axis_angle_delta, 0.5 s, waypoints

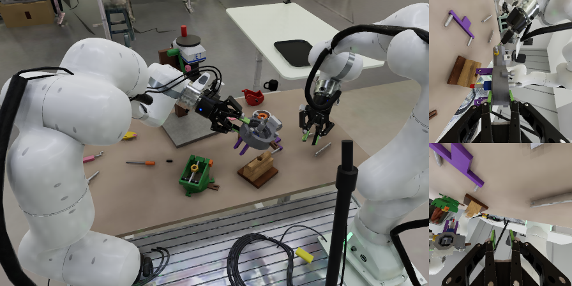R 318 -335 100, -57 53 -63, -38 -85 -37, 37. L 331 -79 211, -50 -76 -41, -14 -39 91, 41. Camera -397 231 834, 72 -21 -66, -28 -96 0

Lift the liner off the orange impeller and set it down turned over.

right position: 0.0 0.0 0.0; rotation: 0.51 0.83 0.21 0.1; gripper: 3.8
left position: -0.3 -1.1 -2.0; rotation: -0.94 0.35 0.00 15.9; gripper: 0.1
